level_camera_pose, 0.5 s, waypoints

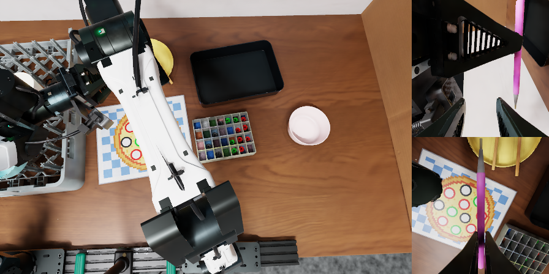R -131 496 244, -11 97 20, 83 -2 55, 6. L -190 463 268, 88 2 48, -9 99 13, 30. Camera 699, 2 96 27, 100 -2 0
R467624311489597520583498555006 L452616317588502548491599513030

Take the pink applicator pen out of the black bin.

R465615310482595527583500555000 L457616320587502549490599513030
